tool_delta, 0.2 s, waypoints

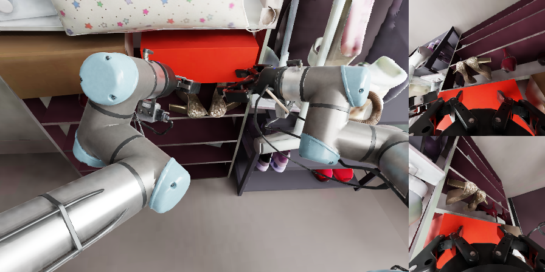R 84 419 506, -71 45 54, -61 -1 -80, 87. L -49 419 501, 27 61 74, -94 1 34, 87. Camera 1121, 4 80 60, 100 -5 0

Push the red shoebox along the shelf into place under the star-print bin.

R501505495500500500500 L504497495500500500501
